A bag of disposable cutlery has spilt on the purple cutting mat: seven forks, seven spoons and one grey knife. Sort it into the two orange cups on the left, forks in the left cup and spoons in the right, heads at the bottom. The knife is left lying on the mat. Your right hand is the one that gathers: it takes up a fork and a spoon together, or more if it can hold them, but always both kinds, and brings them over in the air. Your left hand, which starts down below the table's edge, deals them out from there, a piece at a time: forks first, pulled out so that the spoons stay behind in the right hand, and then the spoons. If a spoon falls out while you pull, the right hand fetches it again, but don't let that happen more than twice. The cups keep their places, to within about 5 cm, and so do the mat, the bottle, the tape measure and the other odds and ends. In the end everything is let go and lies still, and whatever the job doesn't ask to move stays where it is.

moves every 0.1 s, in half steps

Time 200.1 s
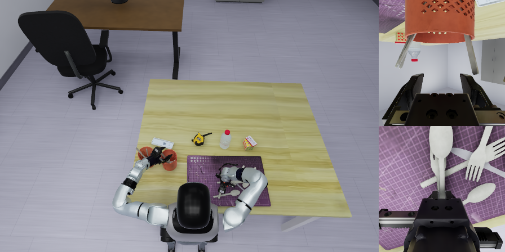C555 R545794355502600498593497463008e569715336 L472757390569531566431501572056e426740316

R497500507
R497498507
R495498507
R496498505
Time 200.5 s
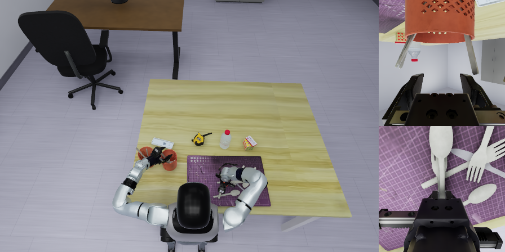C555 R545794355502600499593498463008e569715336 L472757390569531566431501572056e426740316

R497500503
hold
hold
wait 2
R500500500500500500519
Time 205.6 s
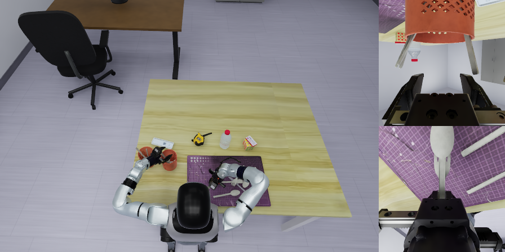C555 R523781353460591491578529445008e570713335 L472757390569531566431501572056e426740316

R375444512476546577492e499526508
R380428527476552581492e499526506
R391414543474556582492e499528506
R409406561474562582492e499528506
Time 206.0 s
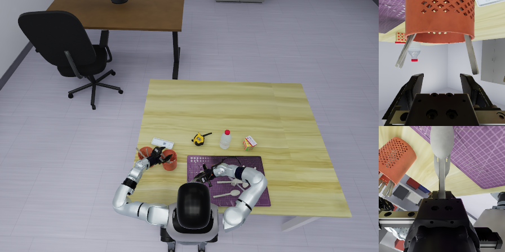C555 R504770358421562499538547420008e570718336 L472757390569531566431501572056e426740316

R430402577473566580492e500528504
R453404589472568575492e498528504
R476410596472568571492e499528502
R497422599472568566492e499528502
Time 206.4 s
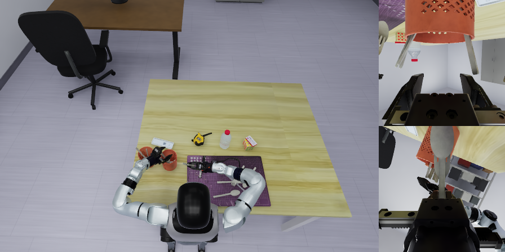C555 R496755374407526528483537409008e570723337 L472757390569531566431501572056e426740316

R516436596472564560492e499526502
R530450589474560552492e500522500
R536462578475552544492e500518500
R536474563478544536492e500516500
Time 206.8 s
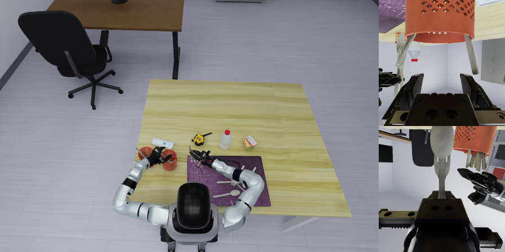C555 R501749388418507557444512418008e570727337 L472757390569531566431501572056e426740316

R530482547484534528492e500512500
R521488528490520518492e500508500
R510492513496510509492e500504500
R502494505
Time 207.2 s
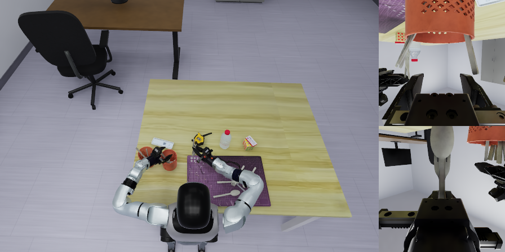C555 R504747393425504566434502425008e570728337 L472757390569531566431501572056e426740316

R499494502
R500496500
R500496500
R500496500
R500496500
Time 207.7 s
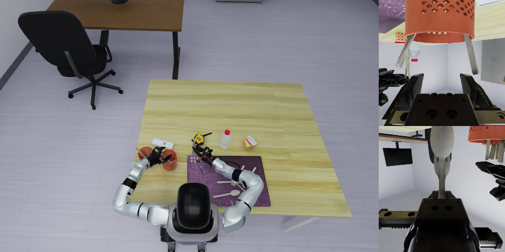C555 R504747393425503567433501425008e570728337 L472757390569531566431501572056e426740317

hold
hold
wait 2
L505498504e501502503
L517488512501500498500e507504514
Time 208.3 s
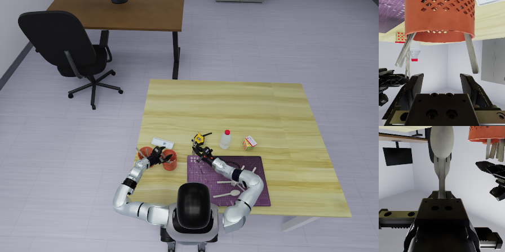C555 R504747393425503567433501425008e570728337 L472756391569530565431500573056e426740318

L534476521501500494500e513506530
L554466527498502490500e521504544
L573458529496504490500e528502557
L586454523494508493500e535494565
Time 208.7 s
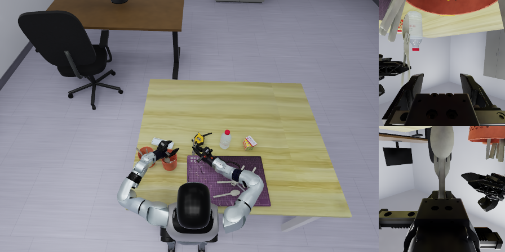C555 R504747393425503567433501425008e570728337 L483747396572525564433502574056e430740326

L596454515493512497500e541488567
L599456503492516503500e546478565
L596460493494516508500e547474559
L584468486495514511500e542472548
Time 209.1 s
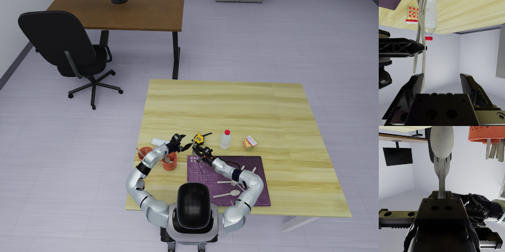C555 R504747394426503567433501426008e570728337 L501737397578526557441502581056e438736337

L565478484497512512500e535476535
L542490488497508507500e524484521
L520500493498504506500e511492509
L510504498
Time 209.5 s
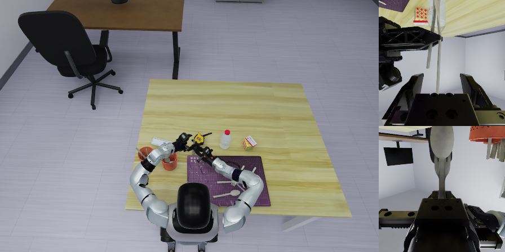C555 R505747394426503567433501426008e570728337 L507735395579531553444500583056e441733341

L507502499
L507500499
L507500499
L507500499
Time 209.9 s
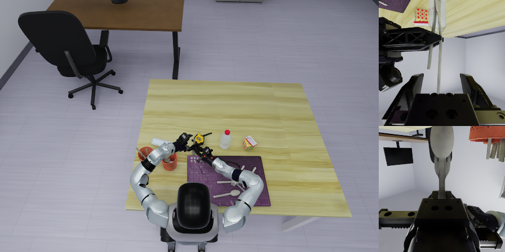C555 R504747394426503567433501426008e570728337 L507735395579531553445500583056e442733341

L504500500
hold
hold
hold
L500500500500500500460
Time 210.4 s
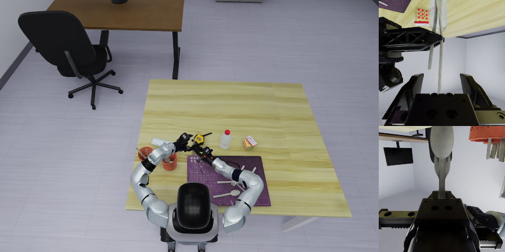C555 R504747394426503567433501426008e570728337 L508735395579531553445500583049e442733341

L500500500500500500460
L500500500500500500460
L500500500500500500477
L500500500500500500494
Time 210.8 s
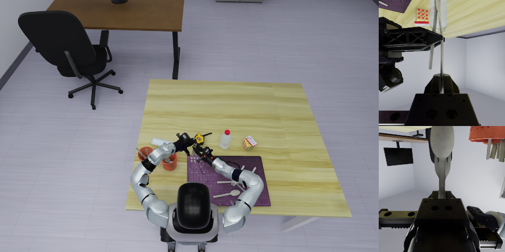C555 R505747394426503567433501426008e570728337 L508735395579531552445500583003e442733341

hold
hold
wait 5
L492488509e499490502
L472460529e504466506
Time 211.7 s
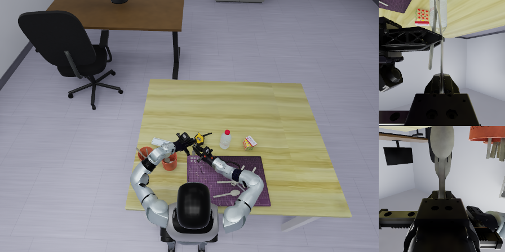C555 R504746394426502567433501426008e570728337 L508734395580532551446500584003e442732342

L454434546e505446509
R503510499 L447432547e504450506
R503522499494500493492 L454452541505488498499e500470500
R505534498491500492492 L461468536510484498499
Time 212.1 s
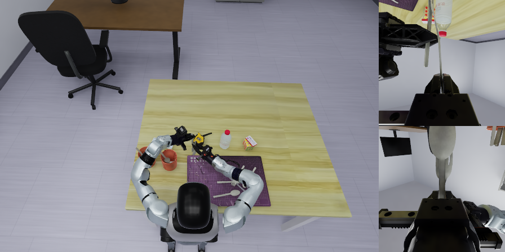C555 R504741394425495566433502425009e569727337 L505729397584534543452506588003e444726343

R507540499489502491492 L467472532513484499499
R506540496491500492492 L470472529515484500499
R503510499 L492490503
R500496500
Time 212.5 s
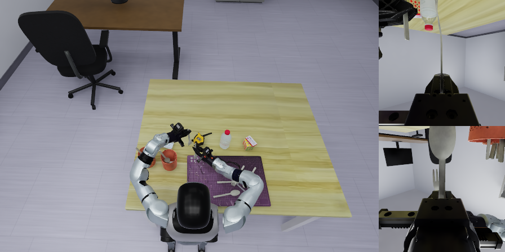C555 R505747393426503567433501426008e570728337 L501725402579531552445501583002e443725343

hold
hold
hold
hold
L488502503498496499500e495502496
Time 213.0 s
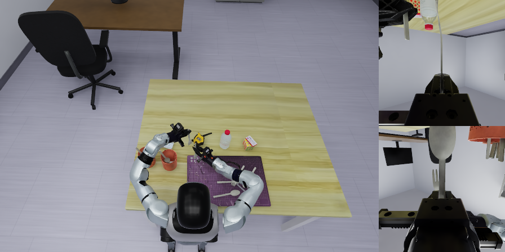C555 R505747393426503567433501426008e570728337 L501725401579531552445500583002e442725342

L455504509496488494500e478506484
L409508514494478489500e459512468
L370508510494470484500e443514450
L347502498496466485500e437510434
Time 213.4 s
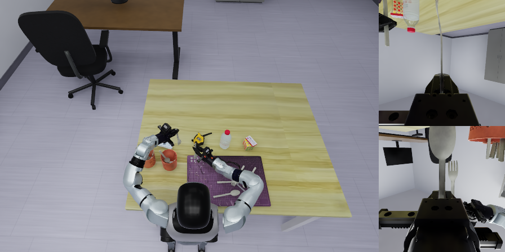C555 R505747393426502567433501426008e570728337 L481728404570530565431506572002e435726335

L338496483498462488500e438502421
L341486469501462494500e445490414
L359478457503466499500e456478414
L385470453505472504500e471468420
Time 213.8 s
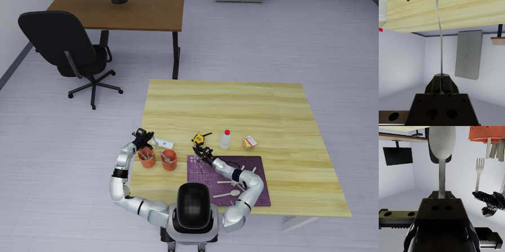C555 R505747393426502567433501425008e570728337 L451727399551531580415506552002e425724321

L417468456505478509500e483466434
L446468464505486509500e491468450
L473476477502494505500e497478471
L489486489e499488487
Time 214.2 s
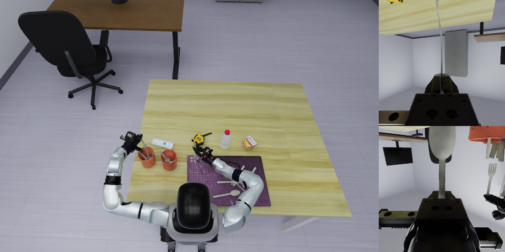C555 R505747393426502567433501425008e570728337 L441722394542531585410499544002e423719312

L497496497
L496506498
L496506498
L496504498
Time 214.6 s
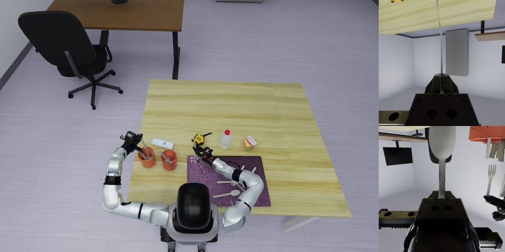C555 R505747393426502567433501425008e570728337 L441722393542531585411499545002e423719312

L496504498
L496502498
L496502500
hold
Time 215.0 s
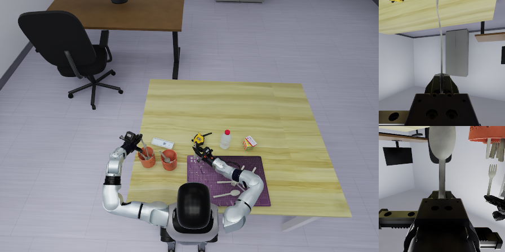C555 R505747393426502567433501425008e570728337 L440722393542531585410500545002e423719311

hold
hold
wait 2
L500510504e498504499
L496536514e498516504
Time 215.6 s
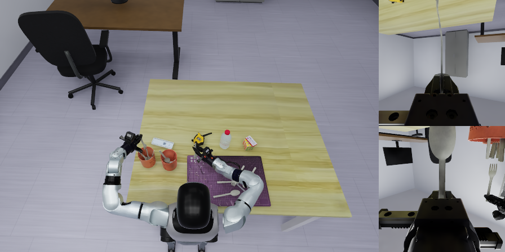C555 R505747393425502567433501425008e570728337 L440724394543531585411501545002e423720312

L494572524e497534507
L491602527e497552507
L490628519500498504500e498562504
L490664504489496506500e500568496
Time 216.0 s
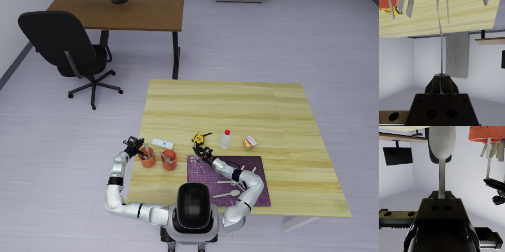C555 R505747393425502567433501425008e570728337 L440743397543532584411503545002e423728313

L500630496e502562490
L503580493509500504500e504546486
L504552491506500502500e502530490
L502520496e501514494
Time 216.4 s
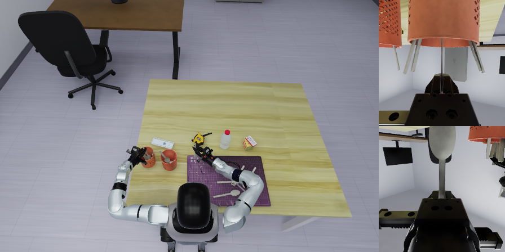C555 R505747393425502567433501425008e570728337 L440759395542532585410502544002e423737311

hold
hold
hold
hold
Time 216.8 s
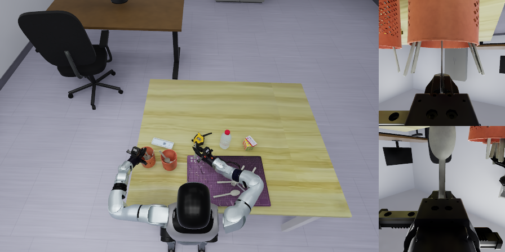C555 R505747393425502567433501425008e570728337 L440760395542531585410502544002e423737310

hold
hold
hold
L503498499502502501540
L503498499502502501540
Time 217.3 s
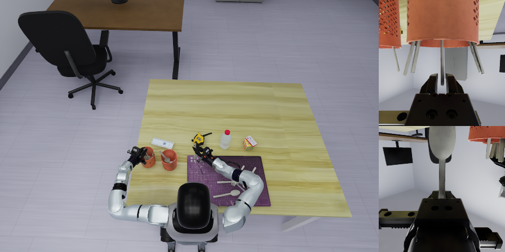C555 R505747393425502567433501425008e570728337 L440759395542531585410501544022e423737310

L501500498500500500540
L501502498500500500525
L501502498498500499512
hold
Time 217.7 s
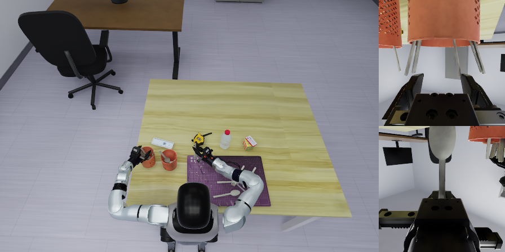C555 R505747393425502567433501425008e570728337 L440759395542531585410501544056e423737310

hold
hold
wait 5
L509498504501502498500e501502503
L535492510501506494500e505508513
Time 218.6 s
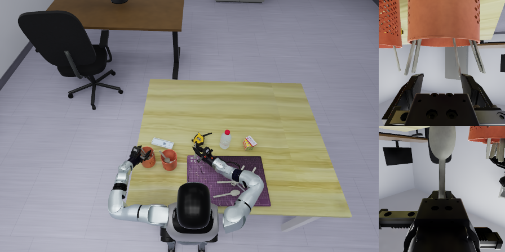C555 R505747393425502567433501425008e570728337 L441758396543530585411501545056e424737311

L573484518499512487500e508514527
L615478521496520483500e515518541
L647468517494528484500e520516554
L670462503494536489500e528512562
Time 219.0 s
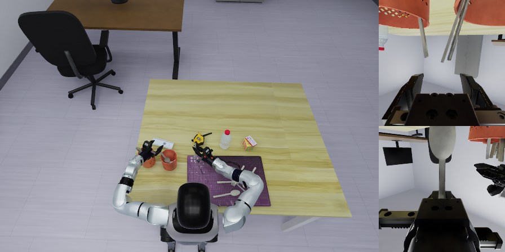C555 R505747393425502567433501425008e570728337 L462751400556525579418508556056e426739319

L681460484495542496500e533504566
L678460465496546505500e536496568
L665462451499544513500e538490564
L639472444501540518500e537486555
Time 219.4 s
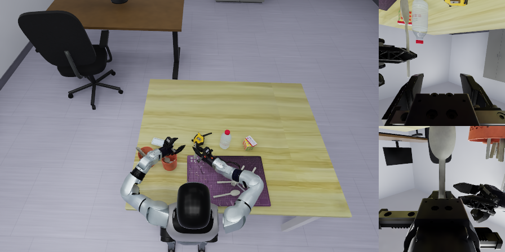C555 R505747393425502567433501425008e570728337 L492742395574526562435506576056e432739330

L605484447503532519500e530486541
L567494461503520514500e521490526
L533502479501510507500e512496514
L515502491
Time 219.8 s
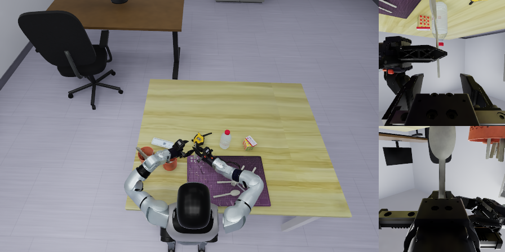C555 R505747393425502567433501425008e570728337 L502740389579531554444500583056e436737335

L510500498
L510500498
L508498497
L507498499
L505498498
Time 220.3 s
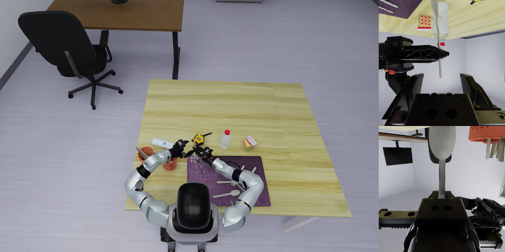C555 R505747393425502567433501425008e570728337 L503740388579531553444500583056e436737335

hold
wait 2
L513506510e513504510
L538520527e532512527
L543526536e541512531
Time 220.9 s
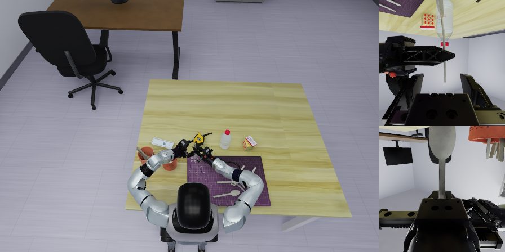C555 R505747393425502567433501425008e570728337 L508741390581530551447501585056e439738337

L522520529e525508517
L500510515
L495502507
L496502505
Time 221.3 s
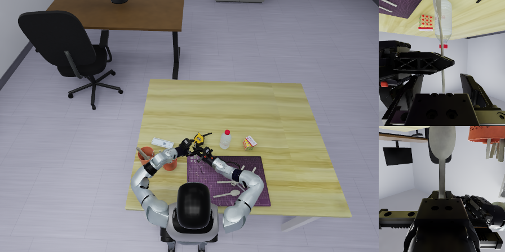C555 R505747393425503567433501425008e570728337 L510743392580530552446501584056e442739339

L496502505
L497502503
hold
hold
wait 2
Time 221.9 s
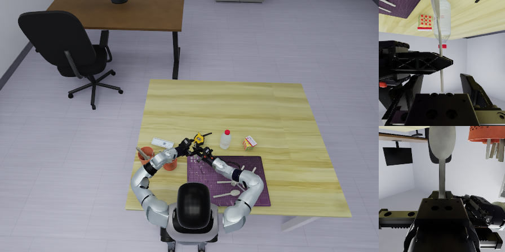C555 R505747393425503567433501425008e570728337 L510743392580530552445500584056e442739339

L499502502500500500460
L499502502500500500460
L500502500498500499460
L500500500498500499477
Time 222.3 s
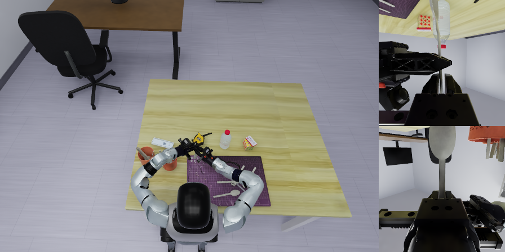C555 R505747393426502567433501425008e570728337 L510743392580530552445500584006e442739339

L501500498498500499493
hold
hold
hold
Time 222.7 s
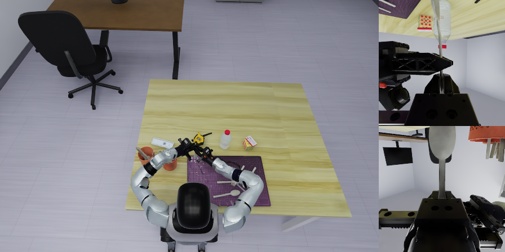C555 R505747393426503567433501426008e570728337 L510743392580530552445500584003e442739339

hold
hold
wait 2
R500498500500500500522
R500498500500500500522
